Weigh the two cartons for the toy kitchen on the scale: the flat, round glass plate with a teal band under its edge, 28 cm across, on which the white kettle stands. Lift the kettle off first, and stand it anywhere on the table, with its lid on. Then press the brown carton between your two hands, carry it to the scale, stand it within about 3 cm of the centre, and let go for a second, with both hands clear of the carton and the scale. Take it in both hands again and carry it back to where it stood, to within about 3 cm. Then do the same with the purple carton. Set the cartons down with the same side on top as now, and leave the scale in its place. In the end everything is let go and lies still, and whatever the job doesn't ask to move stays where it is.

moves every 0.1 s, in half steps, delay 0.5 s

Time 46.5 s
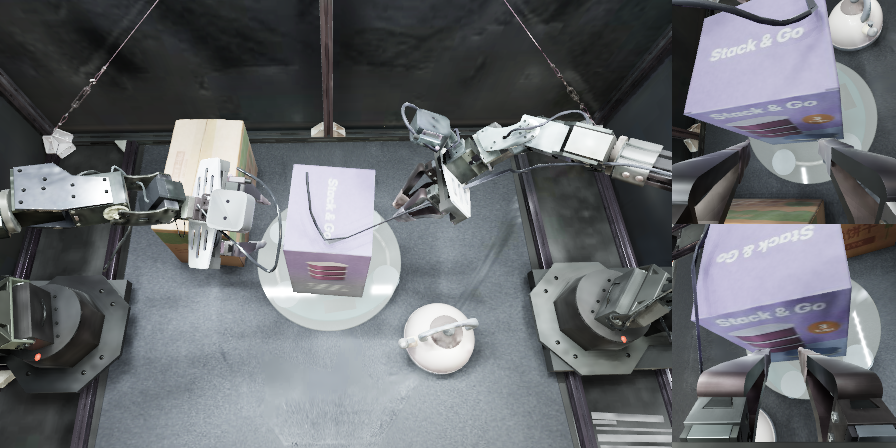C566 R525660326426566483492467406022 L476659321563575520508467594053

hold
hold
hold
hold
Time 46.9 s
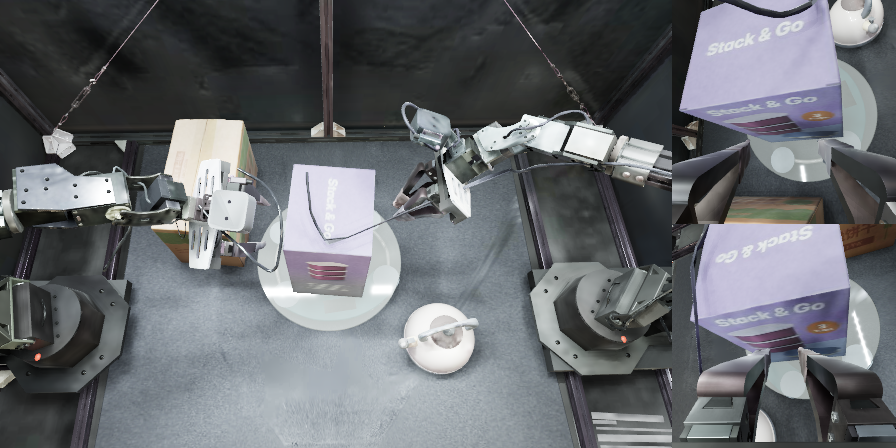C566 R526660326426566483492467406022 L476660321562576520508468594053

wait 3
R482518497500498500500 L522520503502498500500
R464536494500496500500 L544540508502494500500
R468534492 L540534502
R463518482500492500500 L545510488502504496500
R453504480500492502500 L551492482502508494500
R455492478500492504500 L549476482502508490500
R465484476500492506500 L539470484502506490500
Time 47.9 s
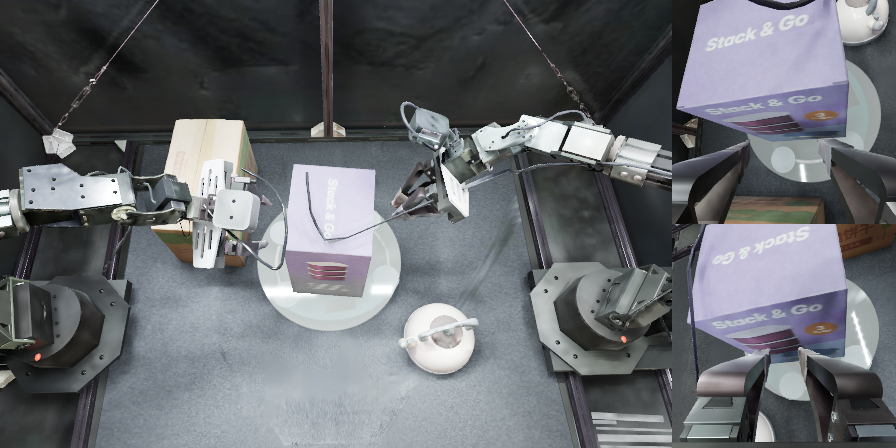C566 R524661327426566484492467406022 L477663322561576521506468595053

R477484483500494504500 L531470485502504490500
R479486483500496504500 L527468487502504490500
R483468487502496506500 L527454489503504488500
R486452493502498508500 L526440491501504488500
